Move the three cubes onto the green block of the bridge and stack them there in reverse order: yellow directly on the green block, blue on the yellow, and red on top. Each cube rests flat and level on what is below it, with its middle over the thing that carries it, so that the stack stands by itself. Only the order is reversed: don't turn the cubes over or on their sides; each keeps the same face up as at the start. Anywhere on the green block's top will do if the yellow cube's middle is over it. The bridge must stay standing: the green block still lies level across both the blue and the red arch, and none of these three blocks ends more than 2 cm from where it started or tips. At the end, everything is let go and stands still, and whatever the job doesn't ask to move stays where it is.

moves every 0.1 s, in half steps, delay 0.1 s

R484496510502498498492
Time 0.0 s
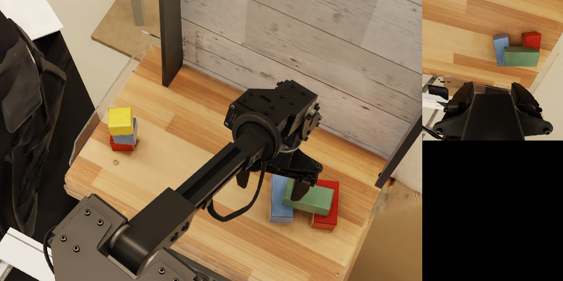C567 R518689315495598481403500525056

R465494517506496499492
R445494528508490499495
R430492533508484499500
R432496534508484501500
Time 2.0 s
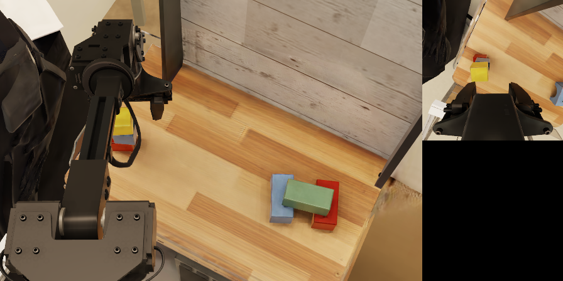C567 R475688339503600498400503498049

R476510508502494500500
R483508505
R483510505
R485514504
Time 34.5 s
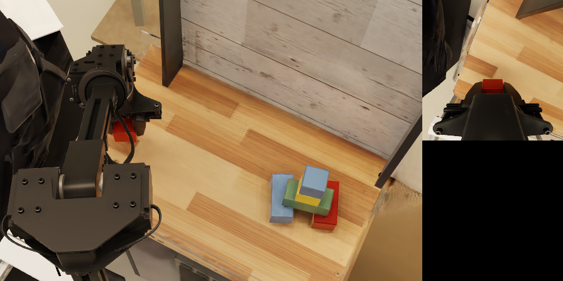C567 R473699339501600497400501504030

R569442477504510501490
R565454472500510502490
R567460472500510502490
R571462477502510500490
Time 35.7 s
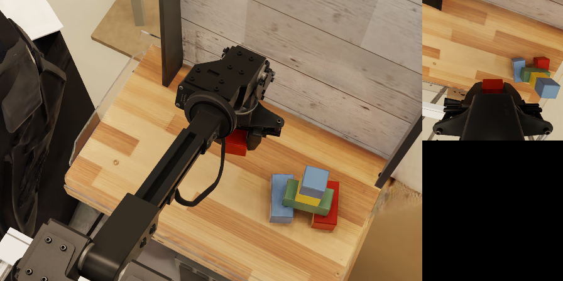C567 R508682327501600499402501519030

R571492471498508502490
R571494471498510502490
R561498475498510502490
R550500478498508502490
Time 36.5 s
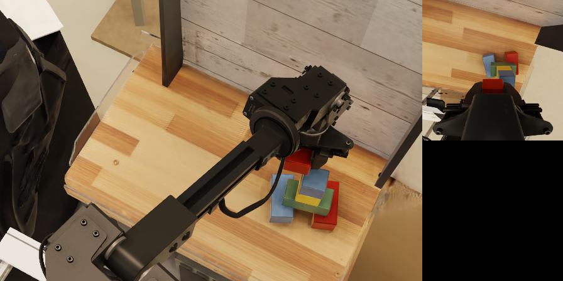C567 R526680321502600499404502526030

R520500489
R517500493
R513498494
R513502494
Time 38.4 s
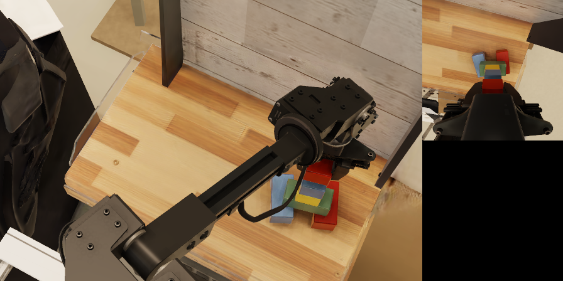C567 R532681319502600499404502527030

R499512494
R499512496
R498514498
R498514498
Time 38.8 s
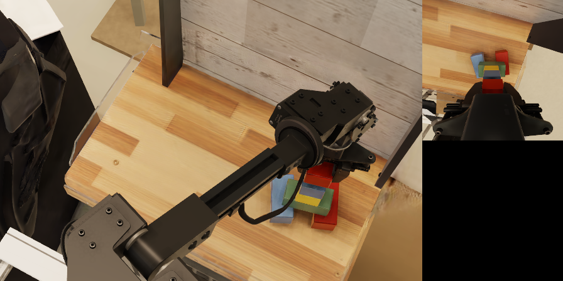C567 R532683318502600499404502526030

R498512498
R498508498
R498504498
R498504498
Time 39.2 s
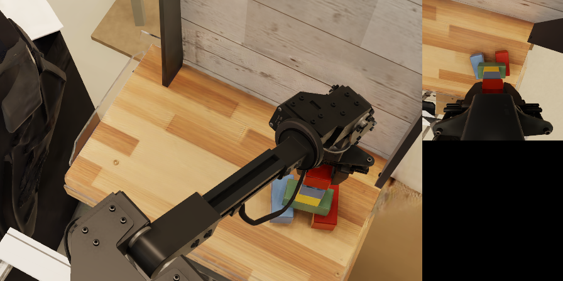C567 R532685318501600499404502527030

hold
hold
hold
R498504498
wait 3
R500500500500498500521
R500500500500500500521
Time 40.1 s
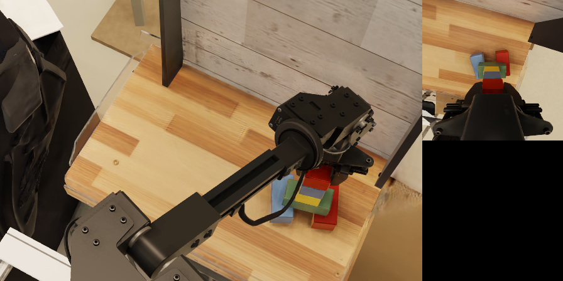C567 R532685318501600499403502526032

R500500500500500500515
hold
hold
hold
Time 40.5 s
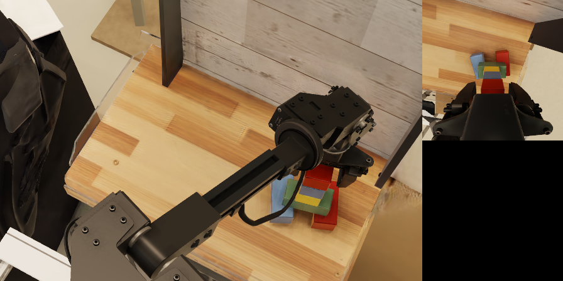C567 R532685318501600499403502526049

hold
R502478500
R504454503503500496500
R491442503
R483438503
R474454500
R474472498
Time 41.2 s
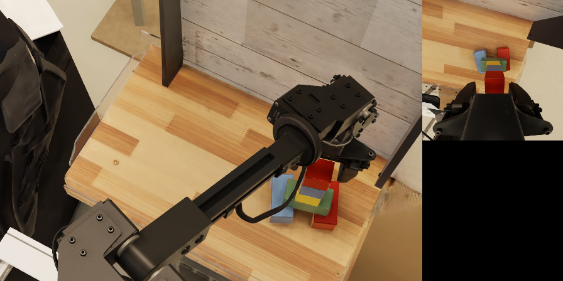C567 R530678317501600499404501526049

R472484496500500502500
R475490494
R477492494
R481492495
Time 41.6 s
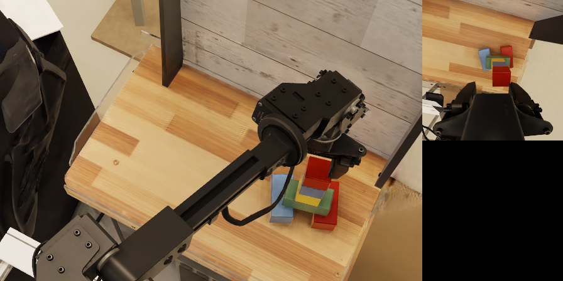C567 R527675317502600499404502526049

R482490497
R481490495
R479490495
R484492497
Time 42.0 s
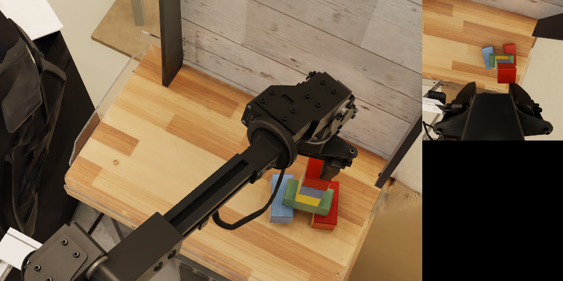C567 R525675316502600499404502526049

R490494498
R492496499
R494494499
R494496499
R494494499
R494494499
R494494499
R494494499
R494494499
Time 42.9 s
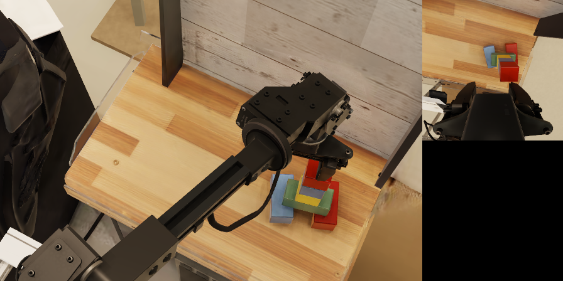C567 R524674316502600499403502526049

R496496499
R496498501
hold
hold
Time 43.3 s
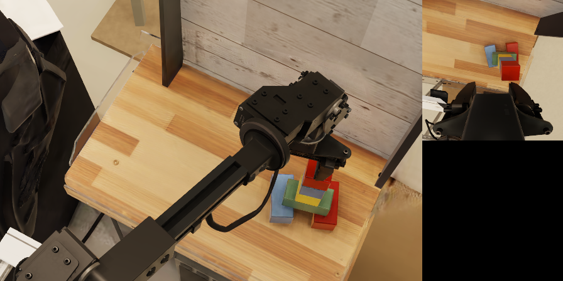C567 R523674316501600499404502526049

hold
hold
hold
hold
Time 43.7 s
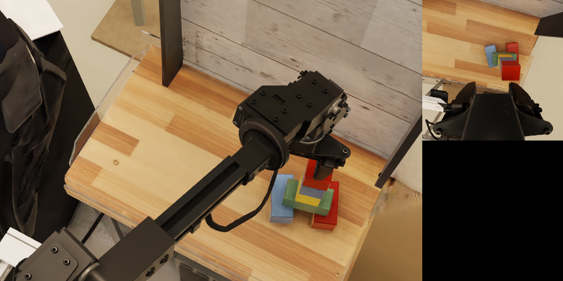C567 R523674316501600499404502526049

hold
hold
hold
hold
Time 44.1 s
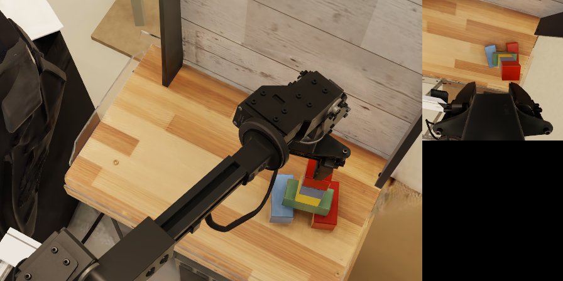C567 R523674316501600499404502526049

hold
hold
hold
hold
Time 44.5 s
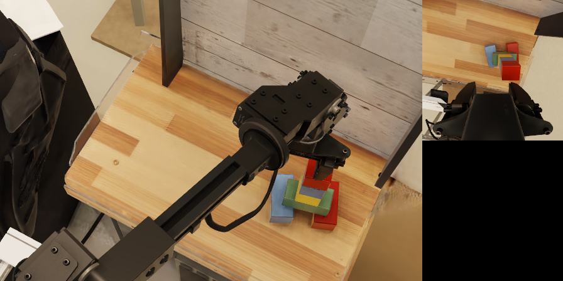C567 R523674316501600499404502526049

done
